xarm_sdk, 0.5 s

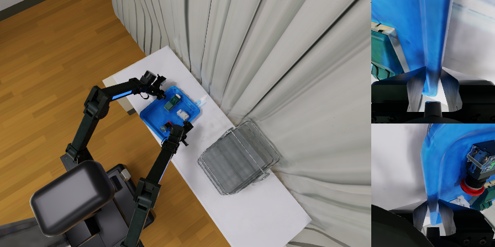R 520 103 43, 50 37 -78, -12 93 36, 20. L 562 346 38, 50 -23 -83, -17 92 -36, 20. Camera 376 -146 1142, 17 23 -96, 81 -58 1
right.set_servo_cartesian([519.9, 102.6, 42.5, 155.4, 30.3, 174.5])
right.set_gripper_position(194)
left.set_servo_cartesian([562.2, 346.5, 37.7, -156.9, 24.8, -159.4])
left.set_gripper_position(202)

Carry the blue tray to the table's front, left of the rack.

right.set_servo_cartesian([524.9, 106.0, 73.8, 155.3, 32.3, 174.4])
right.set_gripper_position(0)
left.set_servo_cartesian([570.4, 346.1, 69.7, -156.2, 27.2, -159.2])
left.set_gripper_position(0)
